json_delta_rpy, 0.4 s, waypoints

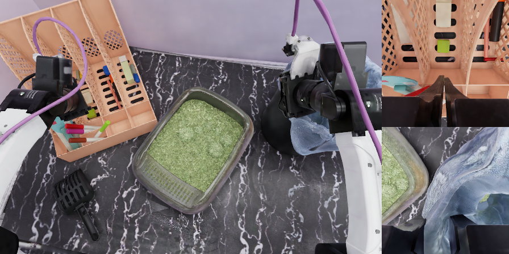R 517 -188 225, 53 24 -81, 43 -90 2, 18. L 460 360 121, 44 27 -85, 52 -86 0, 0. Camera 229 2 775, 33 5 -94, 15 -99 0

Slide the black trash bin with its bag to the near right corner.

{"right": {"position": {"x": -2.3, "y": 1.9, "z": 1.8}, "rotation": {"roll": 1.0, "pitch": 0.6, "yaw": -0.5}, "grip": 0.00}, "left": {"position": {"x": 0.1, "y": -0.2, "z": 0.0}, "rotation": {"roll": -0.1, "pitch": 0.0, "yaw": -0.1}}}
